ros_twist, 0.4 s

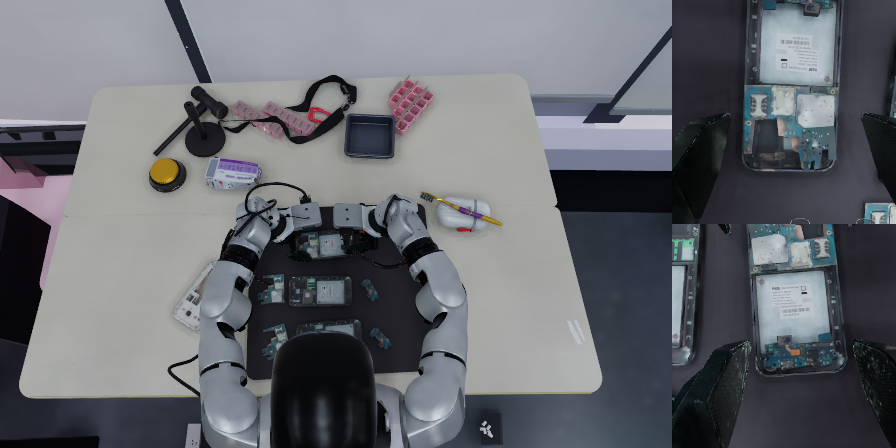R 362 -41 42, 1 58 -81, 100 -2 0, 58. L 359 45 37, -4 -50 -86, -99 -9 9, 75. Camera -1 -19 989, 38 0 -92, -5 -100 -2

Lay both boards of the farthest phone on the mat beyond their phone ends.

right_twist: {linear: {x: -0.001, y: -0.001, z: -0.054}, angular: {x: 0.00, y: 0.00, z: 0.00}}
right_gripper: {position: 0.058}
left_twist: {linear: {x: 0.001, y: 0.000, z: -0.051}, angular: {x: 0.00, y: 0.00, z: 0.00}}
left_gripper: {position: 0.075}
